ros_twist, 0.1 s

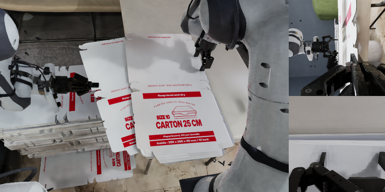R 575 -402 32, 0 1 -100, -100 0 0, 88. L 491 87 34, -10 -99 -4, 0 4 -100, 3. Camera -42 35 747, 53 -17 -83, -17 -98 9

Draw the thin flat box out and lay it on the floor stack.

right_twist: {linear: {x: -0.046, y: 0.078, z: 0.157}, angular: {x: 0.00, y: 0.00, z: 0.00}}
right_gripper: {position: 0.088}
left_twist: {linear: {x: 0.000, y: 0.000, z: 0.000}, angular: {x: 0.00, y: 0.00, z: 0.00}}
left_gripper: {position: 0.000}
